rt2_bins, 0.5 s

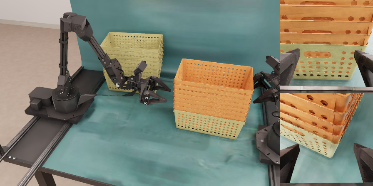R 163 -331 132, -38 77 -52, 90 44 0, 68. L 73 14 136, 1 -99 -15, -100 -1 1, 69. Camera -789 -166 807, 75 26 -60, 30 -95 -4

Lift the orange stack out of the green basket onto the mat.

0 128 128 128 128 128 128 4 127 123 121 117 130 123 6
